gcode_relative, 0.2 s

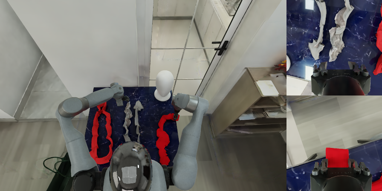R 519 -350 36, -4 -3 -100, -95 32 3, 56. L 620 95 164, 26 -10 -96, -15 98 -14, 65. Camera -85 -33 1344, 55 -3 -84, -5 -100 0

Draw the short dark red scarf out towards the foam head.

T1 G91 G1 X11.2 Y4.5 Z0.2 A-1.3 B-0.4 C7.4 S15.0
T2 G91 G1 X0.0 Y0.0 Z0.0 A0.0 B0.0 C0.0 S65.0
